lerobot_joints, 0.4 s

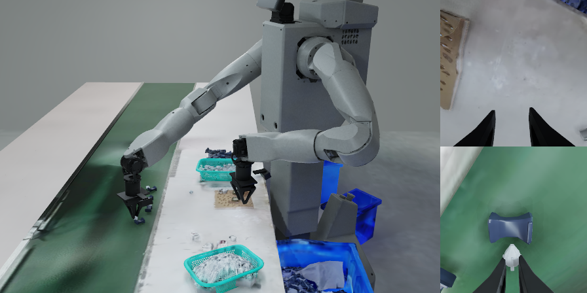R joints -59 0 75 34 26 -15 71, 709 59 19, 0 0 -100, 95 31 0, 12. L joints 37 66 -75 -125 -43 -25 70, 330 196 84, -2 -7 -100, -4 100 -7, 32. Camera 972 1697 886, -33 -88 -34, -94 35 0
{"right_j1.pos": -59.0, "right_j2.pos": 0.2, "right_j3.pos": 74.8, "right_j4.pos": 33.6, "right_j5.pos": 25.6, "right_j6.pos": -15.3, "right_j7.pos": 71.3, "right_grip.pos": 13, "left_j1.pos": 36.8, "left_j2.pos": 65.5, "left_j3.pos": -74.9, "left_j4.pos": -125.3, "left_j5.pos": -43.2, "left_j6.pos": -24.8, "left_j7.pos": 70.0, "left_grip.pos": 36}

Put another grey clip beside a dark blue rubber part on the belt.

{"right_j1.pos": -59.0, "right_j2.pos": 1.1, "right_j3.pos": 74.7, "right_j4.pos": 31.9, "right_j5.pos": 25.5, "right_j6.pos": -14.6, "right_j7.pos": 71.2, "right_grip.pos": 38, "left_j1.pos": 36.8, "left_j2.pos": 65.5, "left_j3.pos": -74.9, "left_j4.pos": -125.3, "left_j5.pos": -43.2, "left_j6.pos": -24.8, "left_j7.pos": 70.0, "left_grip.pos": 35}
